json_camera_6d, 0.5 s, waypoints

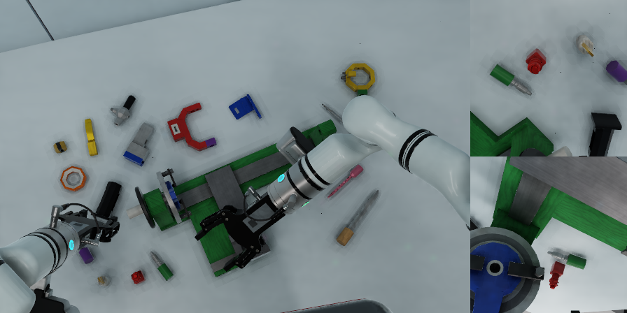R -29 149 954, -71 59 39, 67 74 9, 62. L -226 104 958, 12 -11 99, -97 -21 10, 45. Camera 1063, 0 -27 -96
{"right": {"position": [-0.029, 0.149, 0.954], "rotation": [0.233, -0.327, 0.916, 0.668, 0.738, 0.093], "gripper": 0.062}, "left": {"position": [-0.226, 0.104, 0.958], "rotation": [-0.195, 0.971, 0.137, -0.973, -0.209, 0.096], "gripper": 0.045}}

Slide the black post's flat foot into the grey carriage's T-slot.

{"right": {"position": [-0.029, 0.150, 0.954], "rotation": [0.233, -0.327, 0.916, 0.668, 0.738, 0.093], "gripper": 0.062}, "left": {"position": [-0.241, 0.103, 0.974], "rotation": [-0.241, 0.950, 0.197, -0.960, -0.263, 0.094], "gripper": 0.046}}
